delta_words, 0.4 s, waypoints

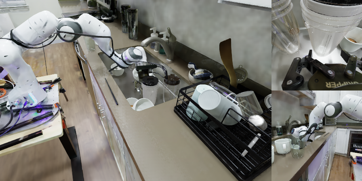R 74 624 736, 15 56 -81, -98 -1 -19, 87. Camera 499, 0 62 78, 100 0 0

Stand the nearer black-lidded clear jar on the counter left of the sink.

R right 17 down 24 near 31 tipnear 1 ccw 1 tipright 1 open 1
